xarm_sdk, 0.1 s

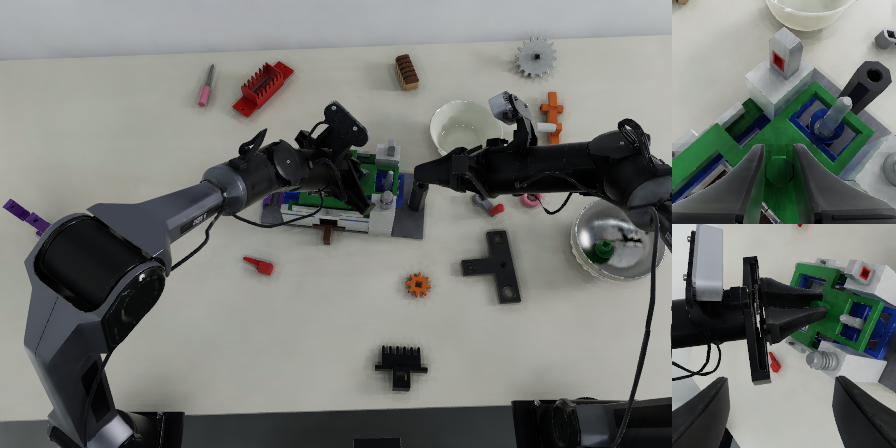R 320 -130 209, 26 81 -53, 26 -58 -77, 60. L 387 -27 104, 39 -52 -76, -80 -60 1, 16. Camera -17 -1 830, 40 1 -92, -2 -100 -2
right.set_servo_cartesian([319.6, -129.9, 209.0, -124.4, -21.3, -3.9])
right.set_gripper_position(512)
left.set_servo_cartesian([387.3, -27.1, 104.2, 179.4, -40.7, -52.6])
left.set_gripper_position(134)

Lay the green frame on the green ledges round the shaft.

right.set_servo_cartesian([319.6, -129.9, 209.0, -124.5, -21.3, -3.8])
right.set_gripper_position(513)
left.set_servo_cartesian([386.3, -27.2, 96.2, 179.4, -40.5, -52.9])
left.set_gripper_position(0)
